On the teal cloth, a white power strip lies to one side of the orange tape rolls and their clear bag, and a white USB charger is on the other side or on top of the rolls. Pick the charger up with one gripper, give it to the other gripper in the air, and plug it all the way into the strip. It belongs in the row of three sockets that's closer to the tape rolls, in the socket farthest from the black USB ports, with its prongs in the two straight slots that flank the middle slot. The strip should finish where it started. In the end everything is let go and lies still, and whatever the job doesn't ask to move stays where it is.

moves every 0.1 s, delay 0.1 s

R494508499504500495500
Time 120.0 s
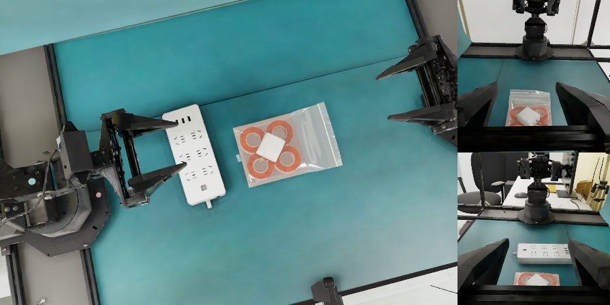C578 R560671307403499476476494597061 L479672289596504526526499403061

R488516497508500489500
R479524496514499483500
R473527495518499479500
R471529495521497476500
R471529495522496476500
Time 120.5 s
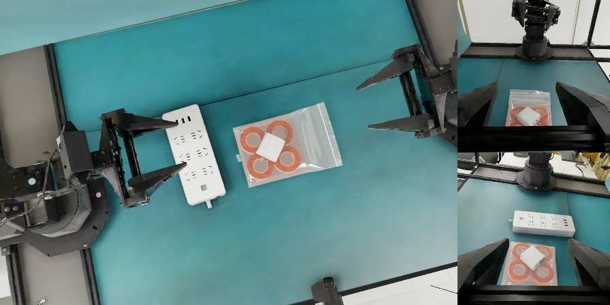C578 R554683305406527478472483595061 L479672289596504526526499403061

R472527494520494476500
R473526493519493476500
R473525492517491476500
R473524493517490477500
R473524494516489476500
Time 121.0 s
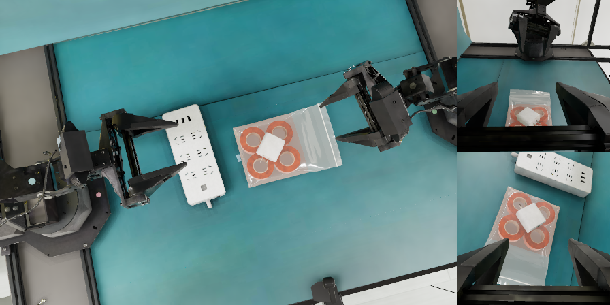C578 R542699303428567483451468581061 L479672289596504526526499403061

R473524495516489476500
R473523495514488476500
R473523496513487476500
R472523495512487475500
R471523495510487474500
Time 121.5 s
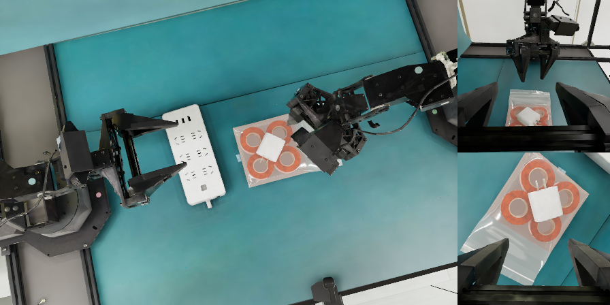C578 R532714300465593491425477561061 L479672289596504526526499403061

R473519496508488477500
R476515496506490480500
R480508497503493486500
R484502497502494490500
R490494499501497496500
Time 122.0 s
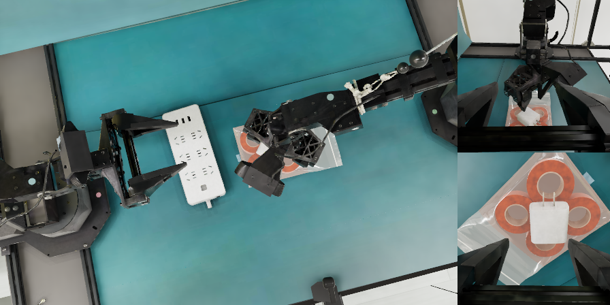C578 R523727298500600499411500546061 L479672289596504526526499403061

R493489500
R495486500
R496485500499499503500
R496485500499499503500
R496485500499500503500
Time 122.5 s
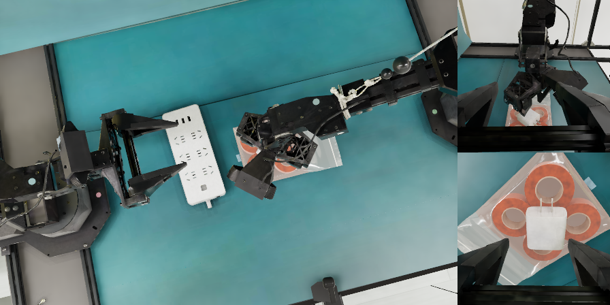C578 R521728298504600500410504544061 L479672289596504526526499403061

R497487501499500503500
R498489500
R498490500
R499493500
R500496499
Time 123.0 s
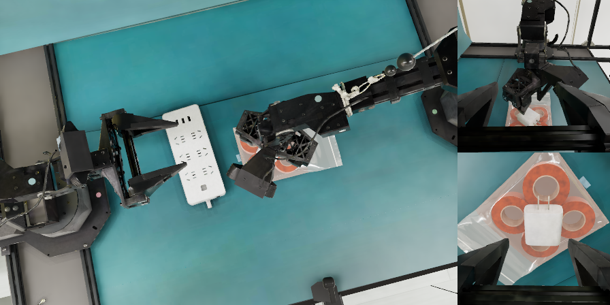C578 R521725298503600500410503544061 L479672289596504526526499403061

hold
hold
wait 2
R497512498500501501500
R494520497
R495527497
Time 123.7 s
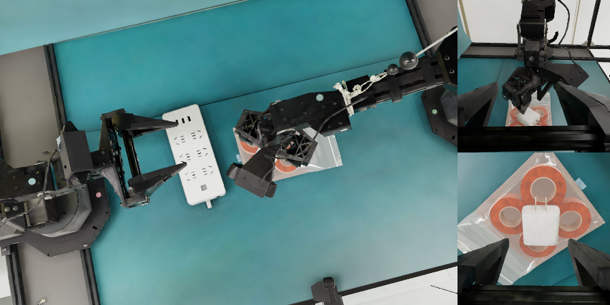C578 R519725298500600499410500544061 L479672289596504526526499403061

R500527498
R503526499501501497500
R504526500501501497500
R505527500502501497500
R505525500502501497500
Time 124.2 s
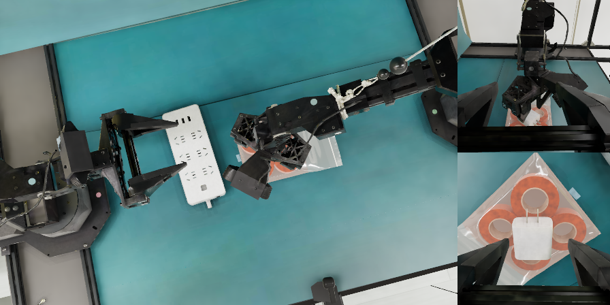C578 R517730297498600499410498545061 L479672289596504526526499403061

R505523499501501497500
R505522498501500497500
R506522498501500497500
R506523499501500496500
R507521499501500496500
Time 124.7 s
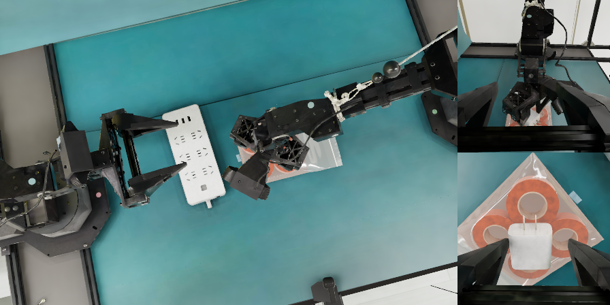C578 R517734298497600499411498545061 L479672289596504526526499403061

R507517499501500496500
R507515499501500497500
R506514499501500497500
R507514499501500497500
R506513499501500497500
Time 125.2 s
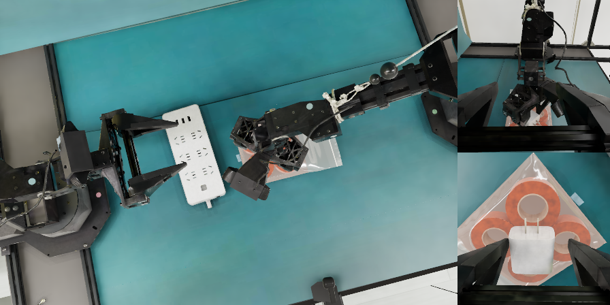C578 R517736298497600499411498545061 L479672289596504526526499403061

R505511498501500497500
R503506498
R502503499
hold
hold
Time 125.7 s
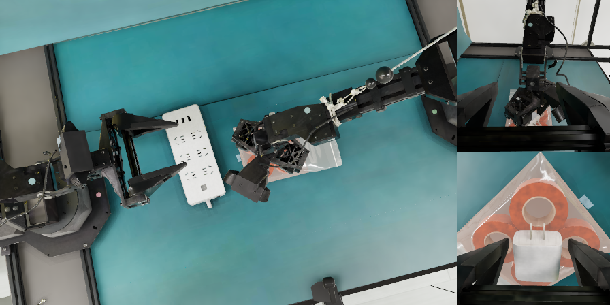C578 R518739297500600500411500545061 L479672289596504526526499403061

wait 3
R499500500500500500460
R499499500500500500460
R500500500500500500460
R499500500500500501460
R499500500500500500460
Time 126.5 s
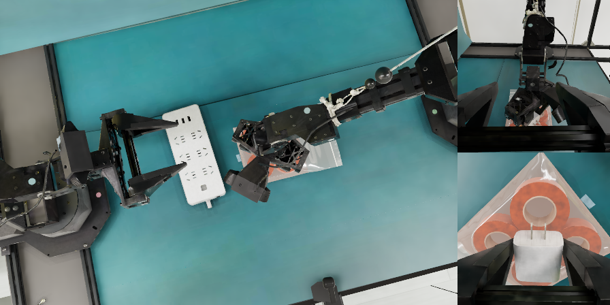C578 R519739297501600500411501545046 L479672289596504526526499403061

R500500500500500500460
R500487500
R499473500
R499453498499498505490
R498435495498495512490
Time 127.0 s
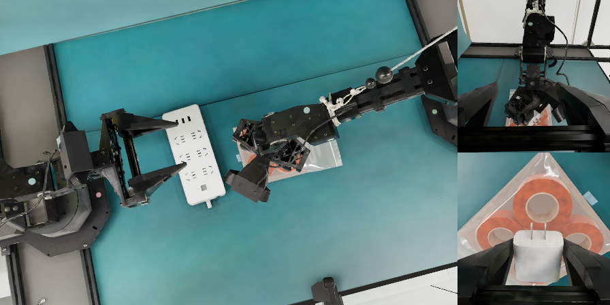C578 R520737298503600500411502545046 L479672289596504526526499403061

R498441491501491521490 L505503499506501500500
R502457487504487527490 L510506498512502499500
R505472484503484530490 L517511497520505499500
R505477483501483531490 L522515496526506499500
R504477485499484531490 L524517496529507499500
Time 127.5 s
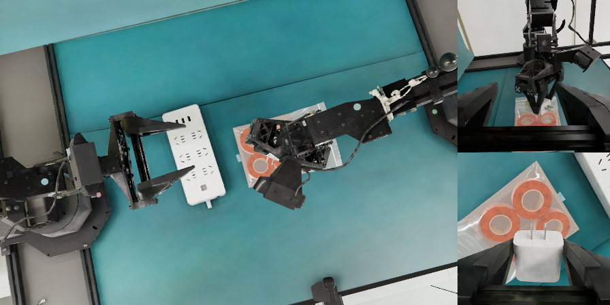C578 R520720293470596501409472531046 L484673287598498522522516404061

R504478485498484531490 L523517498530507499500
R505479484497483530490 L523517499529507499500
R506479483495482530490 L522516499529508498500
R506480483494481529490 L522515498528509498500
R507481483494481528490 L523511499528509497500
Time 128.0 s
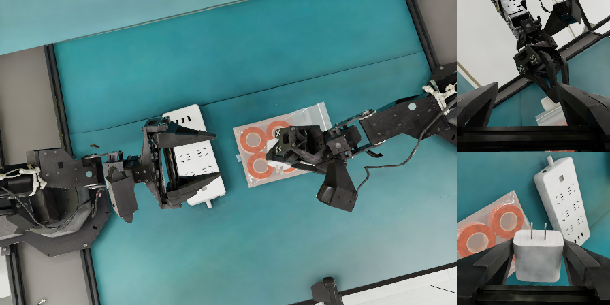C578 R521712287433573485425434511046 L495682285599491506510559420061

R506481484494481527490 L524509499528509497500
R507481485494480527490 L524510499528509497500
R506481487494480526490 L523510500528509497500
R507482487494480526490 L523510500527509498500
R507482487495480526490 L523510501527509498500
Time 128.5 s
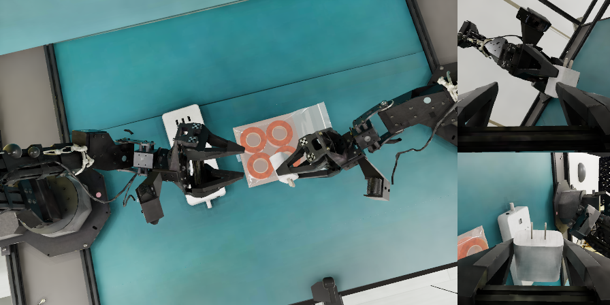C578 R523704279419539456456410499046 L505689282598491485501589454061

R508487487495480525490 L522510501528509498500
R508491489496482522490 L520508502525508498500
R507493491497484519490 L517506503521507498500
R505496494497489514490 L513503503516505498500
R504498496498492511490 L510501504512503498500
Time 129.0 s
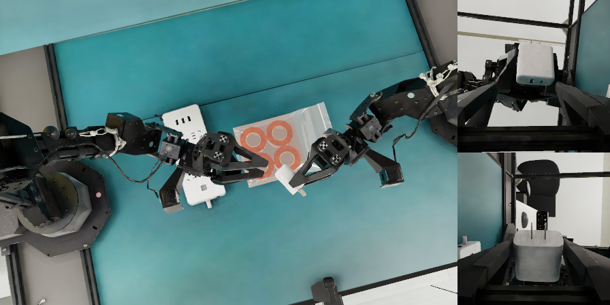C578 R526697273427508433492400497046 L514695280595499468499600492061

R501500499498496506490 L506499505506501499500
L503496506
R498501503 L501494506
R498501503 L500494506
R497501503 L500494507
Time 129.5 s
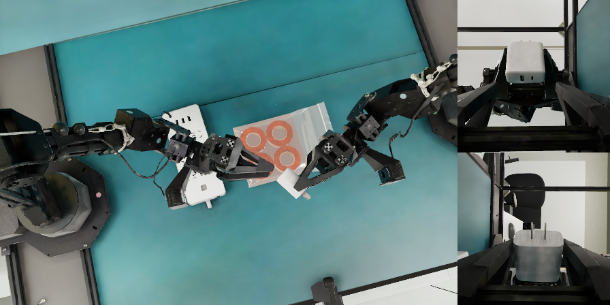C578 R527697272430502428499400498046 L516697279594501465499600500061

R498501503 L499493507
R499500502 L500494506
L500494504
L500495501
L500496500
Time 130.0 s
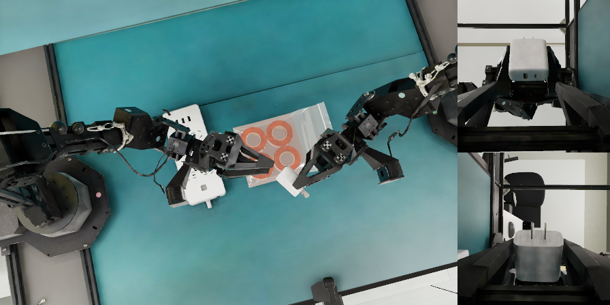C578 R527697272430501429499400499046 L516696281594501466499600500061

hold
hold
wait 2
L509502499499499500500
L517504498
L520507496498498500500
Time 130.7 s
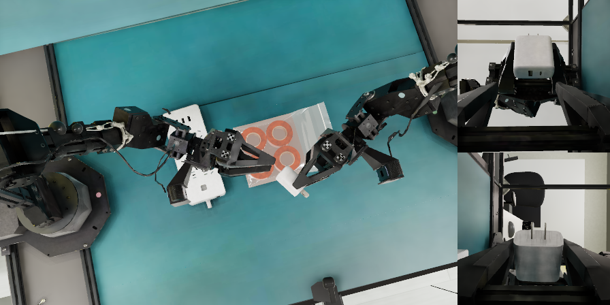C578 R527697272430501429499400499046 L518694282595499468501600499061

L514507494
L510506491
L509505491
L509504489
L508504489
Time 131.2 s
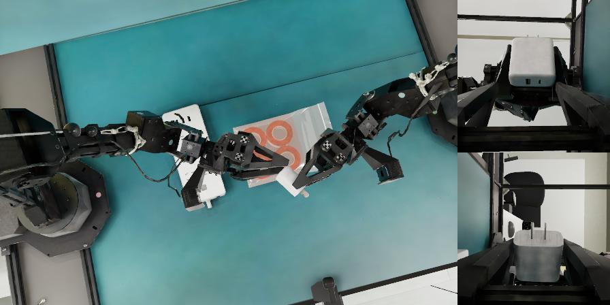C578 R527697273430501429499400499046 L523695281595498470501600497061

L508504490
L508505490
L507505490
L505505491
L503504493
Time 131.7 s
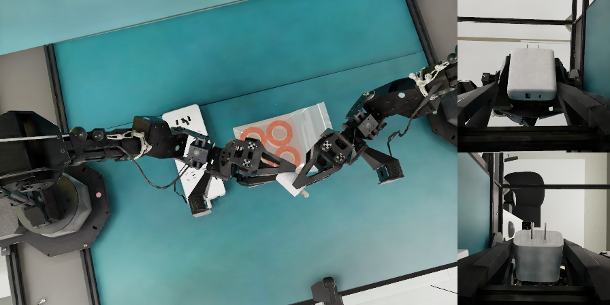C578 R527697273430501429499400499046 L526695278595498470501600497061

L502505496
L501504496
L501504495
L501504495
L501503496
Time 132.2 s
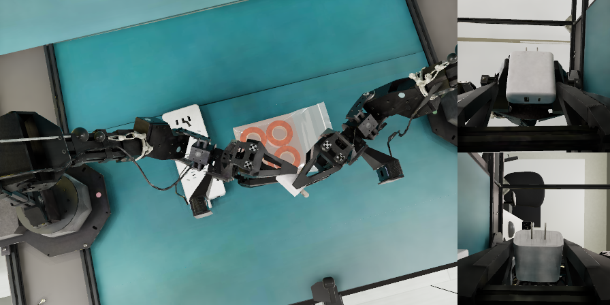C578 R527697273430501429499400499046 L527695278595498470501600497061

L500502498
hold
hold
hold
L500501499500500500460
L500500500500500500460
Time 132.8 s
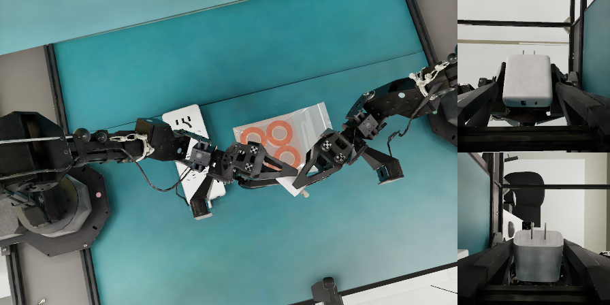C578 R527697273430501429499400499046 L527696277595499469501600498054

L500500500500500500460
L500499500500500500460
L500499500500500500460
L500499500500500500460
hold
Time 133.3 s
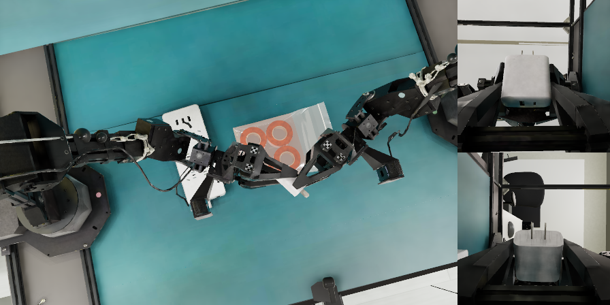C578 R527697272430501429499400499046 L527696277595499469500600498047

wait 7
R499501500500500499515
R500500500500500500515
R500500500500500500513
hold
hold
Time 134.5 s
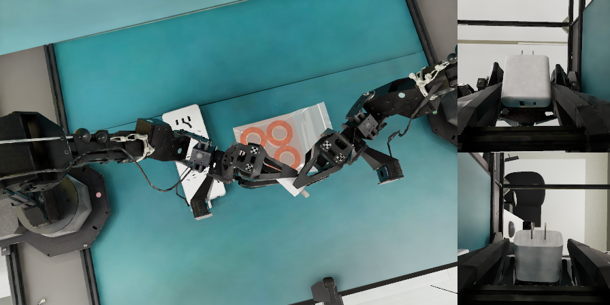C578 R527697273430502429499400499060 L527696277595499469500600498047

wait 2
R507499507
R514500515
R526499527 L488500504499499503490
R535497535 L477501507498498506490
R535497535 L473506510494491513490
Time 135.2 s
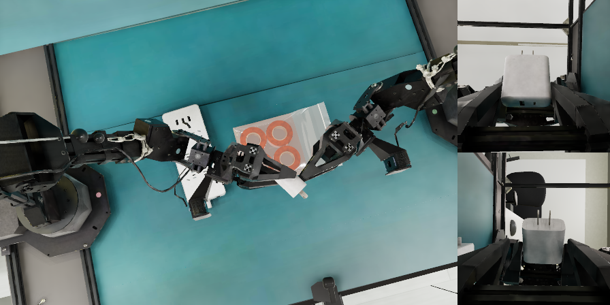C578 R532697279430502429499400499060 L525696276595500469499600497047

R532498530 L475510513491484519490
R526499522 L479512511489480523490
R520500516 L481514506488480525490
R513501508 L483515503487480525490
R507501503 L483516505488479525490
